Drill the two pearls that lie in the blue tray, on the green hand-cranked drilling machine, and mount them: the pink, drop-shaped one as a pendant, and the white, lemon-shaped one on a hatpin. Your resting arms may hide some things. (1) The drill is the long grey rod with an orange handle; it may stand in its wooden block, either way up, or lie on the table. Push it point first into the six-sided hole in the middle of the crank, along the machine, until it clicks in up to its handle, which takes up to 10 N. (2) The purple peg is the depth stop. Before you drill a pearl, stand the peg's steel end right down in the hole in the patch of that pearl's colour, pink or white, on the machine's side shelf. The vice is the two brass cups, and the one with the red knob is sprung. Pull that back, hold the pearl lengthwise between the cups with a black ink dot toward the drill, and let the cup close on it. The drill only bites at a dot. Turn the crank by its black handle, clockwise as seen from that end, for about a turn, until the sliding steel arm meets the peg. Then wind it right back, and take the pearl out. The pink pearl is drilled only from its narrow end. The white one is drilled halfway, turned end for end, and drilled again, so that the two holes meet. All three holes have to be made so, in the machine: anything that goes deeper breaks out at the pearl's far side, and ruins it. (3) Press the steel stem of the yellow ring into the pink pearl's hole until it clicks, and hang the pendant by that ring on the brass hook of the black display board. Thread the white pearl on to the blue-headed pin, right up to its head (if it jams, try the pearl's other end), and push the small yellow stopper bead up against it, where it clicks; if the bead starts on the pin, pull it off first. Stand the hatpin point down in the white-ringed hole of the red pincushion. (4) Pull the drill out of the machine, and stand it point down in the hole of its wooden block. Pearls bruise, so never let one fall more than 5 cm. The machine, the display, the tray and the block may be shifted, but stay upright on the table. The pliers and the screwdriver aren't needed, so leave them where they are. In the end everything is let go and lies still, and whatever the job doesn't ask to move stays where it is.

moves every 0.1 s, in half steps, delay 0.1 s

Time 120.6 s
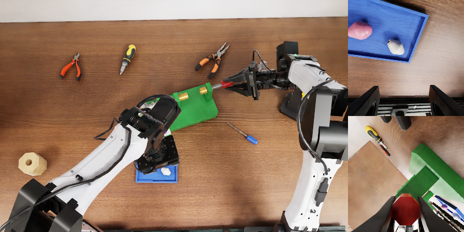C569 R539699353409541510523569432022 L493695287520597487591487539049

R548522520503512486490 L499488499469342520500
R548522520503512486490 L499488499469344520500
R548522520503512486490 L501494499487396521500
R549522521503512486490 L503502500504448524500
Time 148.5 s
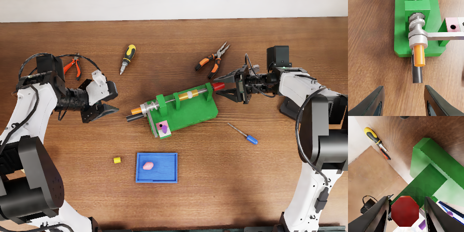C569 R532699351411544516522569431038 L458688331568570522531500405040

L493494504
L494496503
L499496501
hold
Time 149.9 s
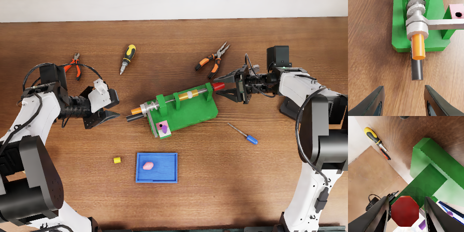C569 R532699351411544516522569431038 L457695330568569526532504405040

L523584472489500497500
L526584469484500496500
L524568470482500496500
L530554476482500496500
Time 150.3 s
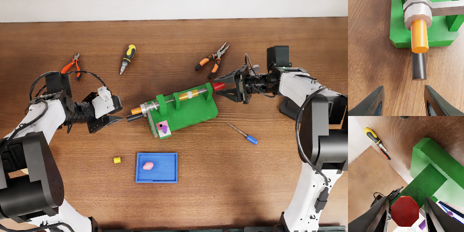C569 R532699351411544516522569431038 L458702329567569528532506405040

L533546485486500497500
L535546485486500497500
L531548480483498497500
L524546479483498497500
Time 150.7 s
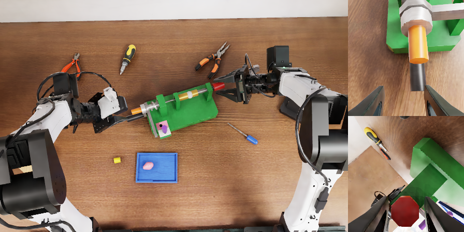C569 R532699351411544516522569431038 L462704330568568527531507405040

L523546480483498497500
L524546482484498499500
L523546480483498500500
L520544477483498500500
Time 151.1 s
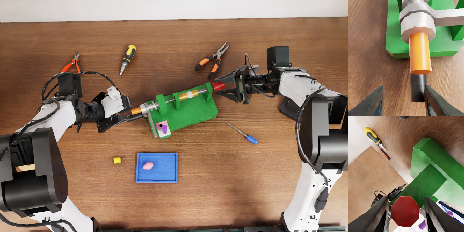C569 R532699351411544516522569431038 L464705331568568528532507405040

L517544477483498500500
L513544479483498500500
L510544476484498501500
L509544477484500501500
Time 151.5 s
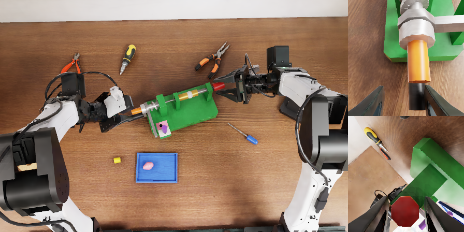C569 R532699351411544516522569431038 L466705331569567527532505405040

L509542477486500500500
L509540477486500500500
L506534480489500503500
L503518489494500503500
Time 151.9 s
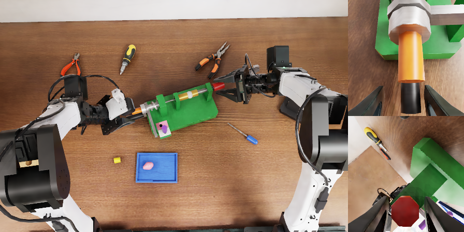C569 R532699351411544516522569431038 L466709329569568524532501405040

L500508497
L500504500
hold
hold
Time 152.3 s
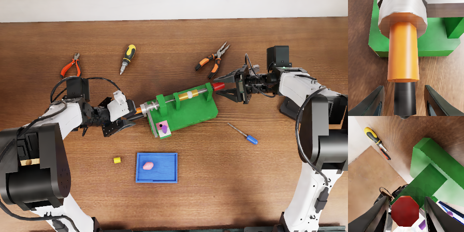C569 R532699351411544516522569431038 L467710328568569523532500405040

hold
hold
L500500500500500500468
L500500500500500500468
L500500500500500500486
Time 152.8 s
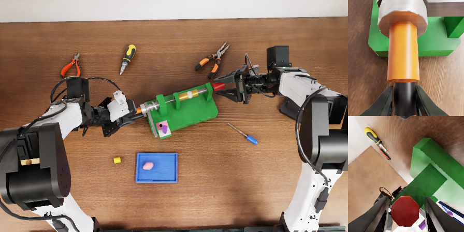C569 R532699351411544516522569431038 L467710328568569523532500405020

L500500500500500500491
L500500500500500500491
L500500500500500500491
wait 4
L499496510
L497492520500500497490
L493486535
L490478549
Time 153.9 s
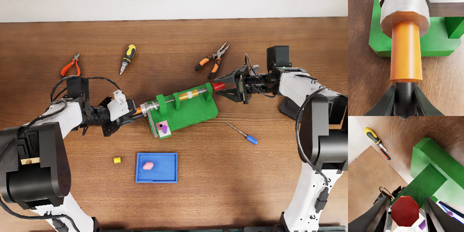C569 R532699351411544516522569431038 L467710329568569522532498405018

L488460562
L488446571508500500490
L494430565511502500490
L500422557511502500490
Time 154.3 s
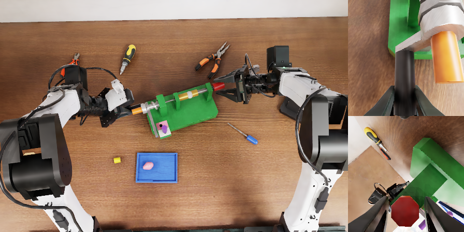C569 R532699351411544516522569431038 L465707335568570520532495406018

L507422535510502499490
L513426524510502499490
L518424510511502497490
L523416497513502499490
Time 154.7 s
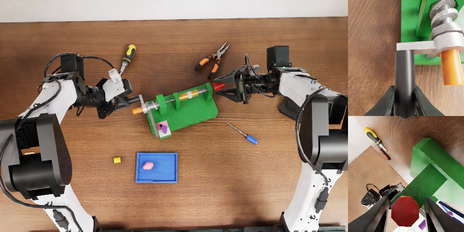C569 R532699351411544516522569431038 L464701338568571519532495406018

L527414485514502497490
L533420468511502497490
L536442451506502494490
L537460441501502493490
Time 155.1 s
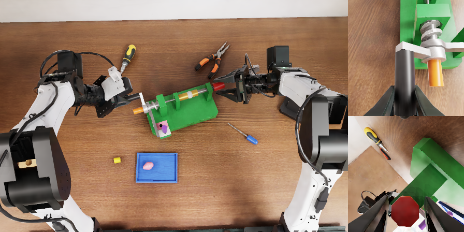C569 R532699351411544516522569431038 L466693336567571523532501405018

L536480434499502493490
L536496428496502493490
L533512425492502491490
L529526429492502491490
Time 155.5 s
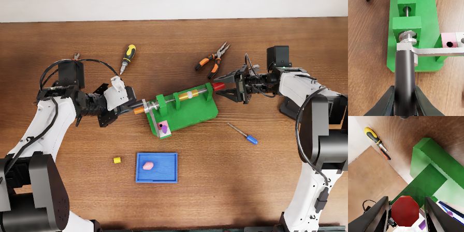C569 R532699351411543516522569431038 L469690328566570526532505405018

L521538439493502493490
L514542452496500496490
L506536469
L502534473
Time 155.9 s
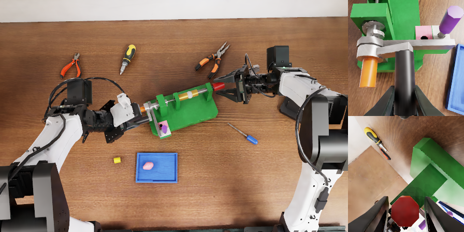C569 R532699351411543516522569431038 L472697320568569524532501405018

L497536480
L494542486494500497490
L493548499492502497490
L491548508492502497490
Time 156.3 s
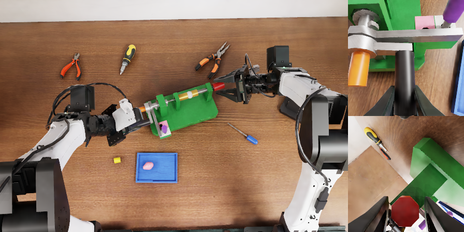C569 R532699351411543516522569431038 L473702320568569525532503405018

L489538525494502497490
L486530537
L484520549
L483510557
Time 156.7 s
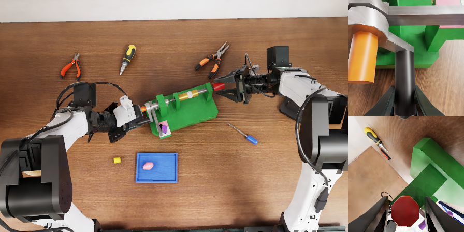C569 R532699351411543516522569431038 L472709324569569522532499405018

L484494564
L484482566
L484468569507500501490
L486458571508500503490
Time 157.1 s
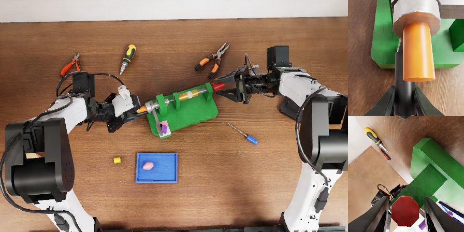C569 R532699351411543516522569431038 L470710332570569520532495405018

L490446564510500504490
L496438558511500503490
L501434547510500501490
L506430537508500500490
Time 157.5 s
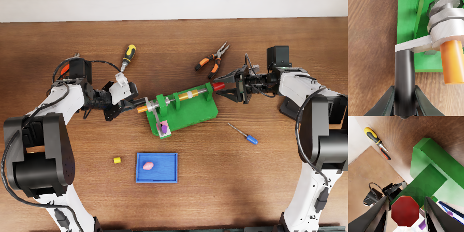C569 R532699351411543516522569431038 L468705339569570520532496405018

L508438520510500499490
L510442510511500500490
L510440499511500500490
L509434489511500500490
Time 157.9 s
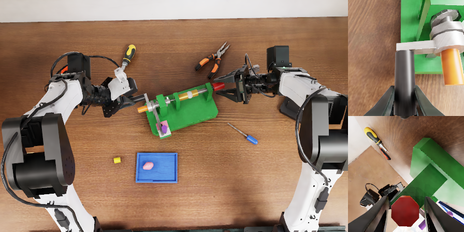C569 R532699351411543516522569431038 L468702340569570520532495405018

L509444489510500499490
L509458489506502497490
L507470490
L507472493
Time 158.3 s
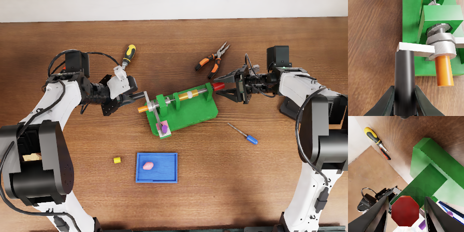C569 R532699351411543516522569431038 L468697340568570523532500405018

L507472493
L507472493
L507474493
L506478494
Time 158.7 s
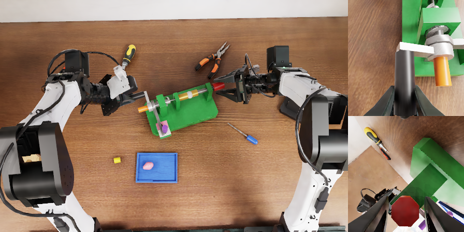C569 R532699351411543516522569431038 L468696339568570523532500405018

L504482496
L506484497
L506484497
L501502501
L497518508
L496536504
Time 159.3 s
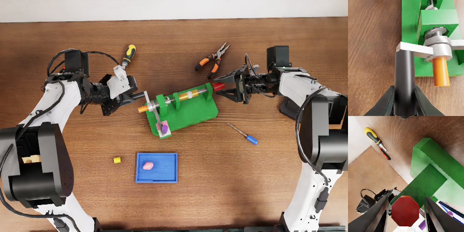C569 R532699351411543516522569431038 L468696339568570523532500405018

L494552500
L496574487
L502588473496502496490
L509588455493502496490
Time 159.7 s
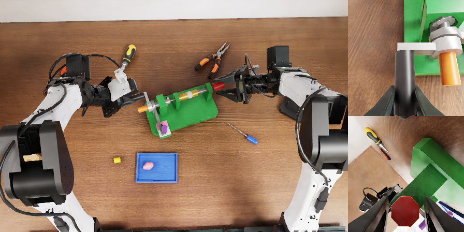C569 R532699351411543516522569431038 L468701340567570526532504405018

L516580439489500494490
L520558435489500494490
L524538436492500494490
L520516455
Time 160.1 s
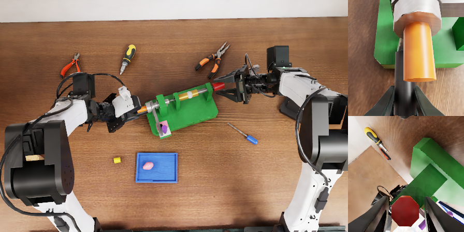C569 R532699351411543516522569431038 L470710331568569524532501405018

L524510448
L526496452493500499490
L526486455493500499490
L526472463493500499490
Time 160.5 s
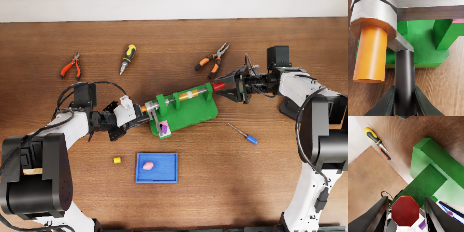C569 R532699351411543516522569431038 L472709325568569526532504405018

L524458470493500499490
L520446483
L516438496
L508434511
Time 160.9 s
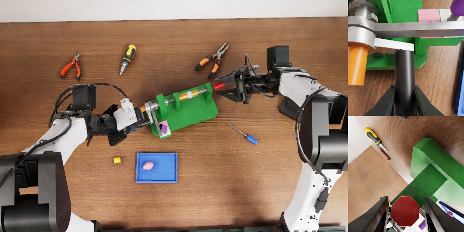C569 R532699351411543516522569431038 L473703320567570524532501405018

L504432521
L497432534504502496490
L491430542509502494490
L484438552510502493490
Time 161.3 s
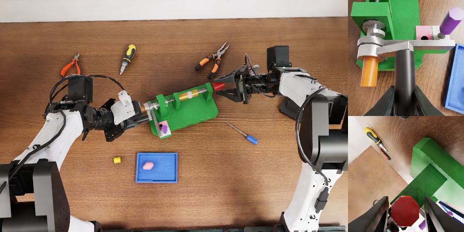C569 R532699351411543516522569431038 L472695321567572521532498405018

L481450555509502494490
L480466554506502492490
L474470565513502493490
L470486569514502494490
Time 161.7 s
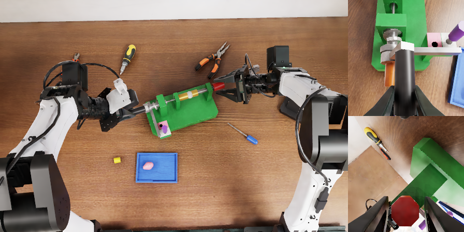C569 R532699351411543516522569431038 L470690326567572519532495405018

L467500569514502494490
L467520561511502494490
L469536554510502493490
L473552541509502494490
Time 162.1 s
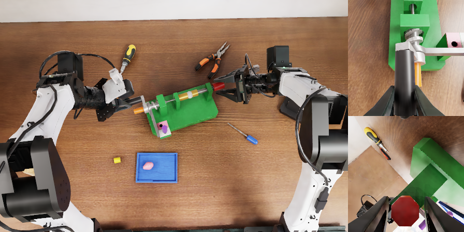C569 R532699351411543516522569431038 L467691333567571521532497405018

L476566532507502496490
L483576514
L490584499
L497582480
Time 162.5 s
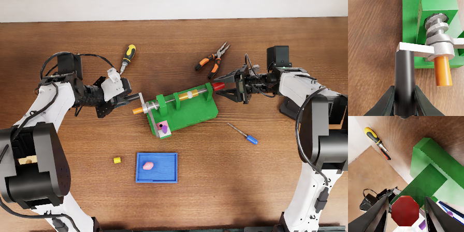C569 R532699351411543516522569431038 L464698338568569524532502405018

L504580467494502497490
L506562469493502496490
L507552465490502496490
L509546463490500496490
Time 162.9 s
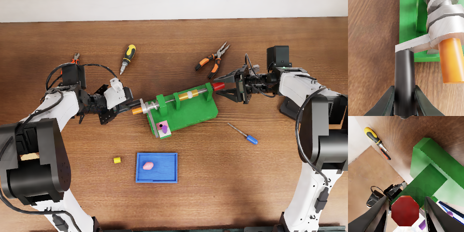C569 R532699351411543516522569431038 L464706337567569526532504405018

L510542462493500496490
L509532472494500497490
L507516484
L507512487
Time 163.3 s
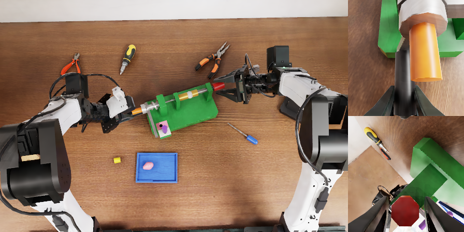C569 R532699351411543516522569431038 L466710331569569523532500405018

L509510483
L507504482
L507498479
L506498486
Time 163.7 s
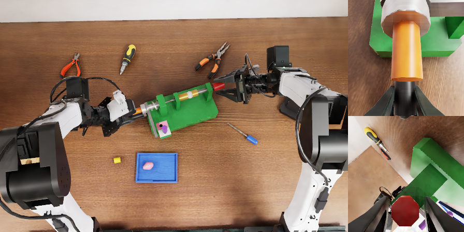C569 R532699351411543516522569431038 L467710329569569523532500405018

L506496492
L506496492
L506498492
L506496492
L506498492
L506498492
L506496492
L503498497
L499500501
L496502507
L494502508
L494502508
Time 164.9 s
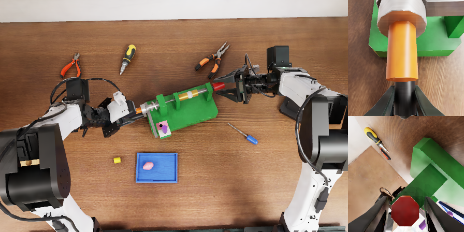C569 R532699351411543516522569431038 L467710328569569524532501405018

L494502508
L497502506500500500525
L501500501500500500525
L500500503503500500517
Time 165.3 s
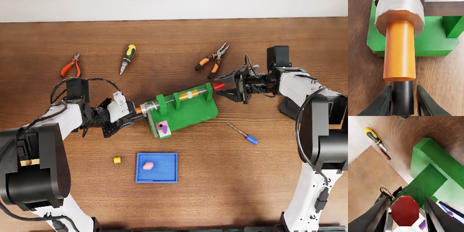C569 R532699351411543516522569431038 L467710328569569523532499405033

L500500506
L497500506
L499500507
L497500508
L497500508
L497500506
L499500504
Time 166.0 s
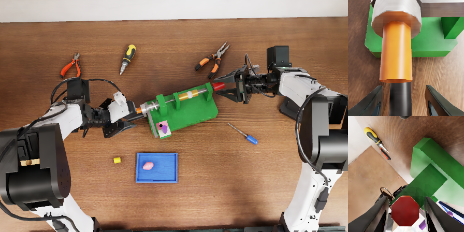C569 R532699351411543516522569431038 L467710328569569523532499405042

hold
hold
hold
hold
R500500500500500500471 L484494496
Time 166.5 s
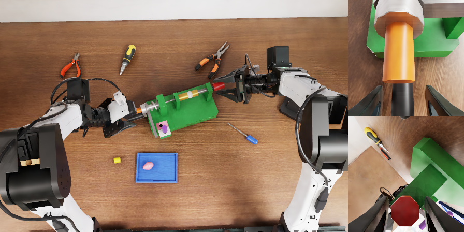C569 R532699351411543516522569431038 L467710328569569523532500405042

R500500500500500500471 L470490490
R500500500500500500487 L459482487
R500500500500500500488 L451478493
R500500500500500500488 L452452497508502506500
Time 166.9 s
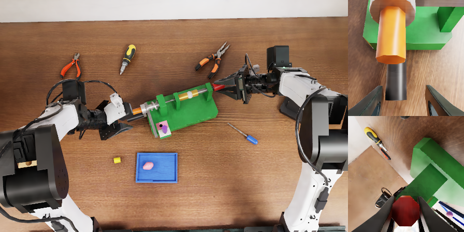C569 R532699351411543516522569431022 L464710325569569521533497406042

L456428501513502513500
L463428514517502514500
L487430524517500520500
L511436523508498523500
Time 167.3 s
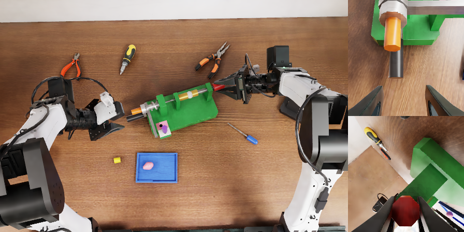C569 R532699351411543516522569431022 L459701323567571523533501405042

L527434521504496524500
L545440528503494525500
L552452530503492525500
L554464528500488525500
